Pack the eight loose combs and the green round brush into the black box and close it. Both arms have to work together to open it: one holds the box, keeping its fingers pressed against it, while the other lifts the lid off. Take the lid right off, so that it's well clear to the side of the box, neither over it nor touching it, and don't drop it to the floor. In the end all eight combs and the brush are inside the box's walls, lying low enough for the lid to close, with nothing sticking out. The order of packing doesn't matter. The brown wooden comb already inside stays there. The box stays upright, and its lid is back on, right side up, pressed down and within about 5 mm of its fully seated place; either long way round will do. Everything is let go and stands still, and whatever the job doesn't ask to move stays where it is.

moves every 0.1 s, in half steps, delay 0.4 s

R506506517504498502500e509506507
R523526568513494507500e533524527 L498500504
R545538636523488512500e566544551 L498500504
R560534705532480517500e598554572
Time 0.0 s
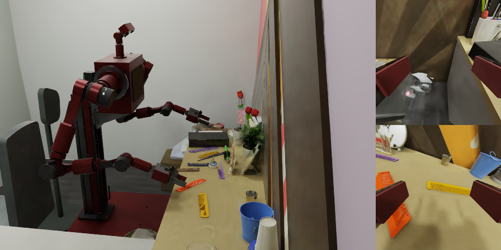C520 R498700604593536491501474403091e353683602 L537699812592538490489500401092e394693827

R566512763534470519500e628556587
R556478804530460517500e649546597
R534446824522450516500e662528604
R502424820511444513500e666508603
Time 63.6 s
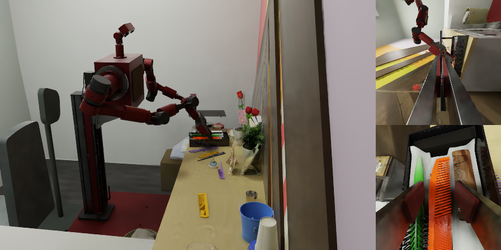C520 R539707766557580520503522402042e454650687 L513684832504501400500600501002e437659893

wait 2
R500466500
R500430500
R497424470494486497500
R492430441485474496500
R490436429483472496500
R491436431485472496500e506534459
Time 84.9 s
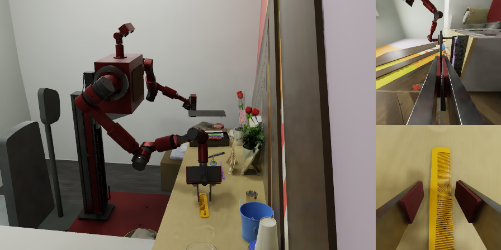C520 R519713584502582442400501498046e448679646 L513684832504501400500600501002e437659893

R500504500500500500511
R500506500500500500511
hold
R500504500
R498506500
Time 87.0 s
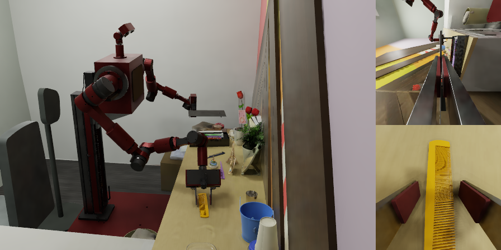C520 R518717584502582442400501498056e446680646 L513684832504501400500600501002e437659893

R498498502
R498498502
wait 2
R500500500500500500470
R500502500500500500470
R500502500500500500488
R500500500500500500488
R500500500500500500488
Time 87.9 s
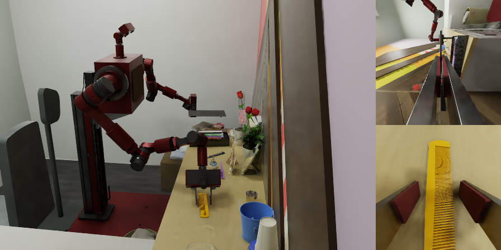C520 R518717584502582442400501498048e446680646 L513684832504501400500600501002e437659893

hold
R500470500
R500438500
R481426526
R459424551
R454426559
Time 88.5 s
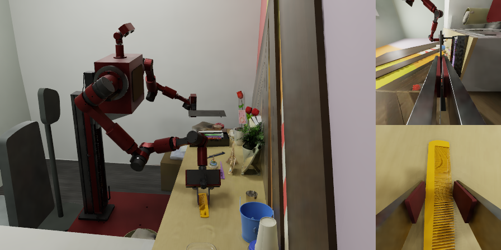C520 R518717584502582442400501498039e446680646 L513684832504501400500600501002e437659893

R454426559
R454426561
R454426561
R454426559
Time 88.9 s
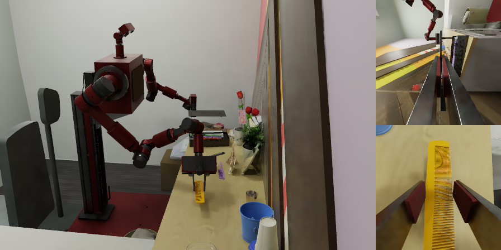C520 R512701591502582442400501498039e447678652 L513684832504501400500600501002e437659893

R454424559
R454424559
R454424559
R474458535
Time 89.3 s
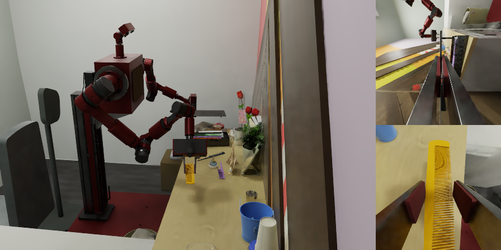C520 R502684604501582442400501498039e445675662 L513684832504501400500600501002e437659893

R495492509
hold
hold
hold
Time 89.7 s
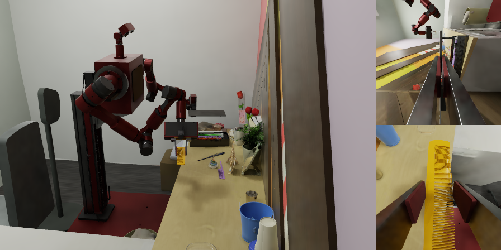C520 R492669616502582442400501498039e445670671 L513684832504501400500600501002e437659893

R508498503500498500490e502498500
R532492517498490496490e504496502
R560486536495478492490e505494506
R586480557495468490490e507490507
R607474581495458488490e511486511
R620470608493452487490e511484511
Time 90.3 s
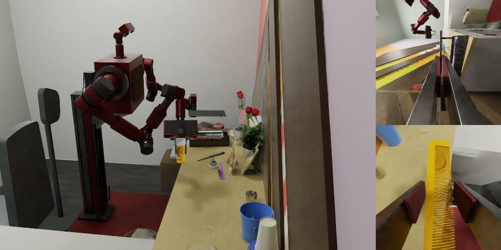C520 R493668617503582442400501496039e446669672 L513684832504501400500600501002e437659893

R625470638492446485490e513482513
R622470666494440485490e514480515
R611476691495440486490e516478514
R593486711497438488490e518476514
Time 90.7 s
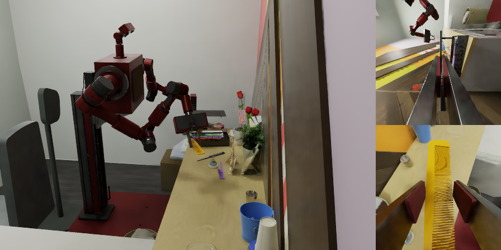C520 R514664631525578443405508470039e447666673 L513684832504501400500600501002e437659893

R568498724497438490490e516478514
R542512727499440494490e516476514
R519528721500442498490e516476514
R498544705500448502490e514476515
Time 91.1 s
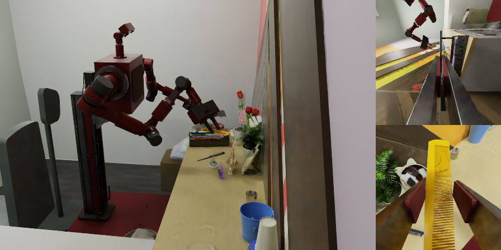C520 R539658669557571458430516431039e451662676 L513684832504501400500600501002e437659893

R479558685501454506490e513476513
R469568660501462508490e513478511
R462574633501468512490e513478511
R461574605501474512490e511480509
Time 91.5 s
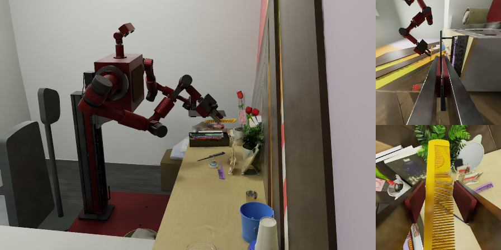C520 R547663718572569488468517407039e454657679 L513684832504501400500600501002e437659893

R466570580501480512490e509482509
R472564561501486512490e509482509
R477554545501492510490e509484507
R483544528501494508490e506490503
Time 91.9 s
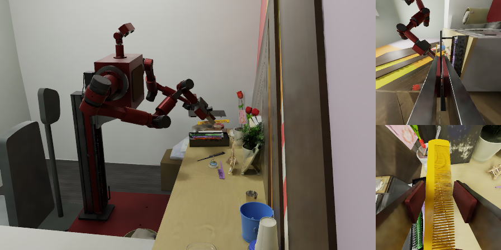C520 R540678751567574509494517402039e457652682 L513684832504501400500600501002e437659893

R490530517501496506490e504494502
R495516509e502496502
R498504504e500500500
hold
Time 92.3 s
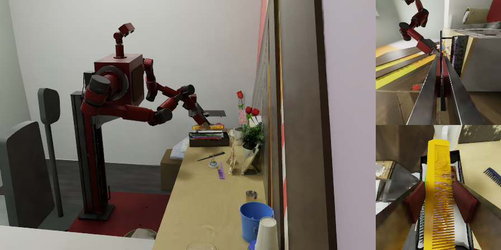C520 R535691764559579516502518402039e458649684 L513684832504501400500600501002e437659893

hold
hold
hold
R500522500e496508498
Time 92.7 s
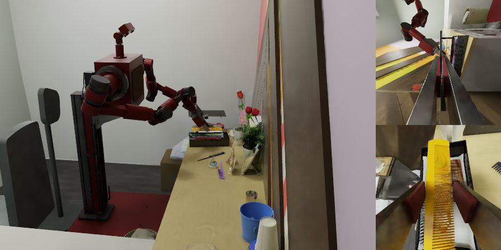C520 R533694766558580516503518402039e459648684 L513684832504501400500600501002e437659893

R500558500e486518499
R498564500e484518500
R498532498e492510499
R500506500
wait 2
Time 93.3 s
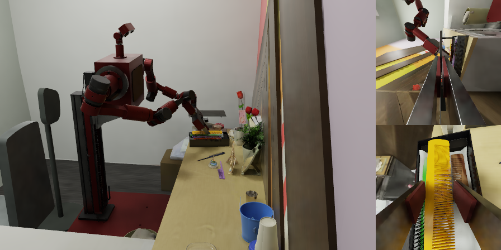C520 R534702766558580516503518402039e457649684 L513684832504501400500600501002e437659893

hold
hold
R500500500500500502514
R500500500500500502506
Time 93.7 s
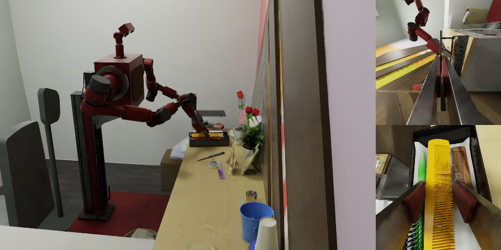C520 R533704766558580516503518402039e456650684 L513684832504501400500600501002e437659893

hold
hold
hold
hold
hold
